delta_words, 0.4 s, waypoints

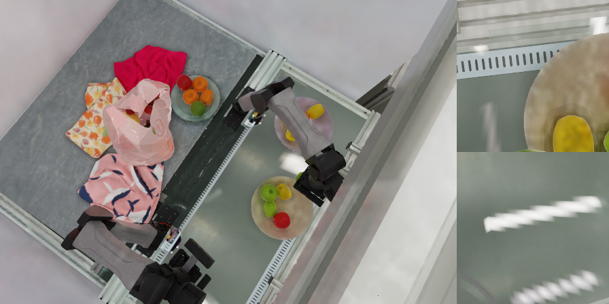R -143 852 -259, 18 97 -19, 75 -26 -61, 74. L 257 880 73, 21 96 -17, -64 1 -77, 58. Camera 1053, 0 98 19, 100 0 0

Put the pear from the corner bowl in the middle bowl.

R right 0 tipaway 0 L left 64 up 12 near 64 tipnear 4 ccw 12 tipright 3 close 8
